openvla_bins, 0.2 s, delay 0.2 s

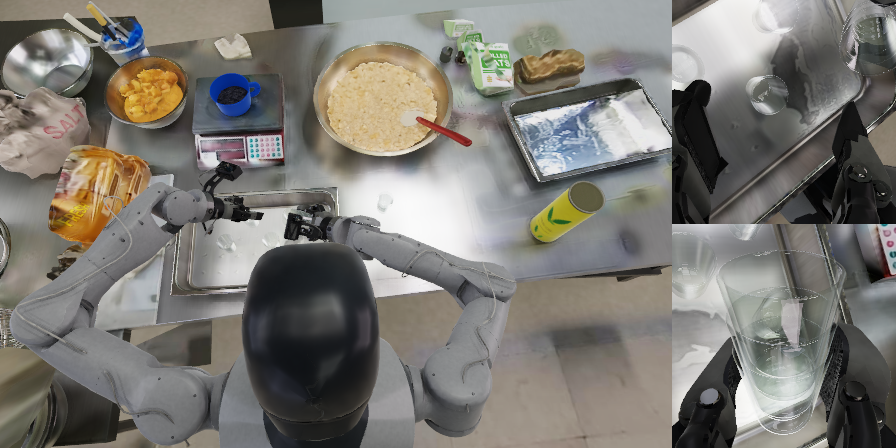R -102 -17 1152, -70 -21 69, 21 -97 -8, 51. L -237 -33 1094, 55 4 83, 80 27 -54, 70. Camera 1209, -2 -36 -93

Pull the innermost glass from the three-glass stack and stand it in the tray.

115 123 127 135 122 125 22 129 128 123 131 133 125 149
